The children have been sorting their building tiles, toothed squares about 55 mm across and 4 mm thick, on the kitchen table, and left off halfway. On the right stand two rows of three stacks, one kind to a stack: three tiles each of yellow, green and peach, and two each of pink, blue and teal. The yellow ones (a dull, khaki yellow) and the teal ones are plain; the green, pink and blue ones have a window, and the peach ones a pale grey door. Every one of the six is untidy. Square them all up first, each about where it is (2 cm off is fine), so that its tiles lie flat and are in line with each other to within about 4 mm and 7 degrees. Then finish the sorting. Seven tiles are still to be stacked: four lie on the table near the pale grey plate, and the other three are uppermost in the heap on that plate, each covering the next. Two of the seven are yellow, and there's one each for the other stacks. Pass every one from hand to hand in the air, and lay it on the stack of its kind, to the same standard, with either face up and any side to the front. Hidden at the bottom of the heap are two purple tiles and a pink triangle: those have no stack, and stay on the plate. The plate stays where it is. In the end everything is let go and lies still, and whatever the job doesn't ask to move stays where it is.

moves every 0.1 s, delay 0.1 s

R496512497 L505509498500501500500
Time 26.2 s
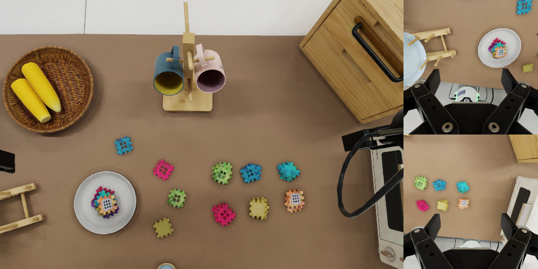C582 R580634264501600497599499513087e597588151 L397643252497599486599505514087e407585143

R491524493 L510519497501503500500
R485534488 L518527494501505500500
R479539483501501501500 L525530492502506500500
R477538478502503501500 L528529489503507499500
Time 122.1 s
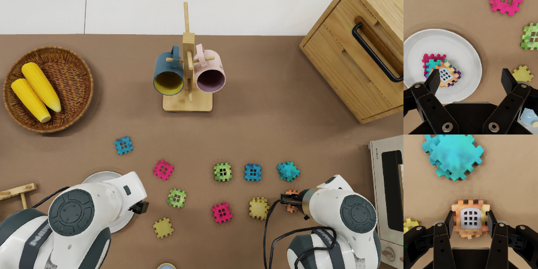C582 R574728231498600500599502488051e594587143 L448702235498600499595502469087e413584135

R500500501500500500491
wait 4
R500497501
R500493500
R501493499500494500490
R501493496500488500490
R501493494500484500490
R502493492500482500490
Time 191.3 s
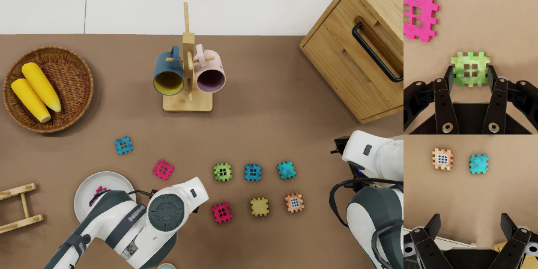C582 R591685254498600500470499595087e595586138 L481727232497600499595502469052e424591158

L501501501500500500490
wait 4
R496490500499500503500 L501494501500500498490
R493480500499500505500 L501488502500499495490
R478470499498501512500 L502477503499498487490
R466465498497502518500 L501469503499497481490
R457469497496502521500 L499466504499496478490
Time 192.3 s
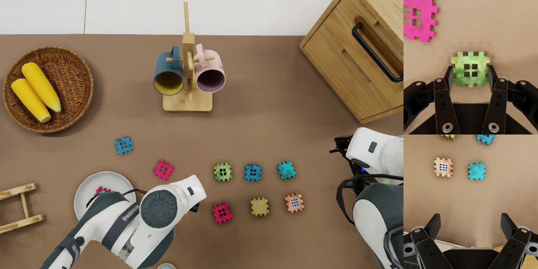C582 R586680254490600498471499596087e595586138 L483723233505600497596494471052e423590156

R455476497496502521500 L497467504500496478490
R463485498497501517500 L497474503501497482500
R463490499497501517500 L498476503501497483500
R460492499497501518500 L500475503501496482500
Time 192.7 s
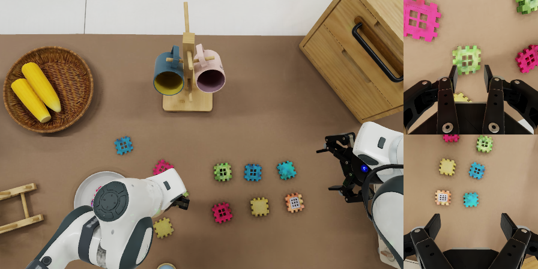C582 R573672252470595495475497597087e596586138 L483714234527596495593472475042e419587149

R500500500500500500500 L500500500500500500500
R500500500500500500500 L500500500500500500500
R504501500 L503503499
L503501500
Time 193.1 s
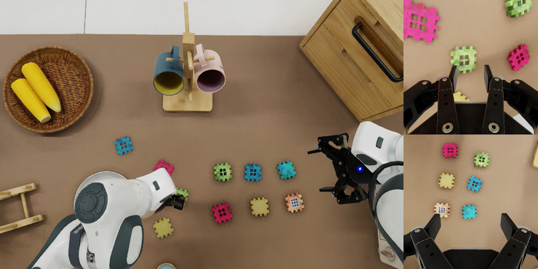C582 R568671252463593494475496597087e596586138 L482711235534594496591466475042e418586147

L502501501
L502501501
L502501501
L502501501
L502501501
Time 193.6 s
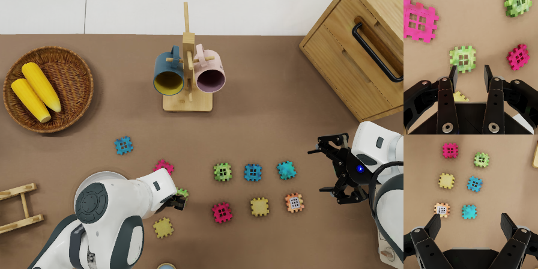C582 R568671252463593495475496597087e596586138 L482711235534594496591466475042e418586147

L502502501
L502502501
L502502501
L502501502
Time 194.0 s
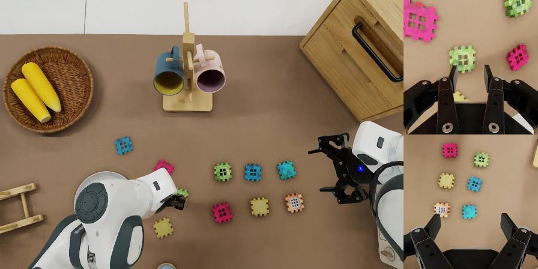C582 R568671252463593495475496597087e596586138 L483711235534594496591466476042e418586147

L503508501500500506540
L504515500501500512540
L505524500502501518540
L507528502503502520531
